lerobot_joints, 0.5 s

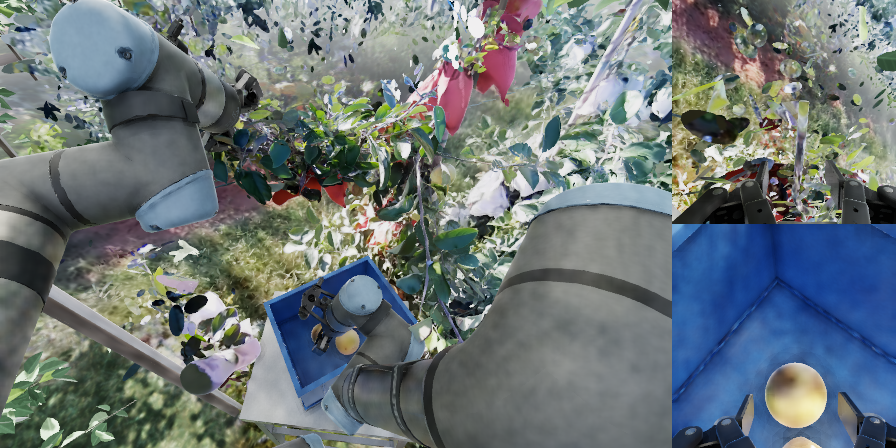R joints -33 -117 -131 -3 95 -15, 378 129 966, 11 33 -94, 95 -31 0, 77. L joints -67 -70 -107 -43 73 -39, 552 260 1496, 78 2 -62, 51 -59 63, 55. Camera 66 30 1755, 67 10 -73, 11 -99 -4
{"right_j1.pos": -33.5, "right_j2.pos": -117.1, "right_j3.pos": -130.7, "right_j4.pos": -3.0, "right_j5.pos": 95.3, "right_j6.pos": -14.7, "right_grip.pos": 88, "left_j1.pos": -66.6, "left_j2.pos": -70.4, "left_j3.pos": -107.2, "left_j4.pos": -42.8, "left_j5.pos": 73.1, "left_j6.pos": -39.4, "left_grip.pos": 63}

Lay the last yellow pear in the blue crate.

{"right_j1.pos": -34.3, "right_j2.pos": -108.4, "right_j3.pos": -129.2, "right_j4.pos": -12.4, "right_j5.pos": 92.1, "right_j6.pos": -6.2, "right_grip.pos": 88, "left_j1.pos": -66.6, "left_j2.pos": -70.5, "left_j3.pos": -107.2, "left_j4.pos": -42.8, "left_j5.pos": 73.1, "left_j6.pos": -39.4, "left_grip.pos": 62}
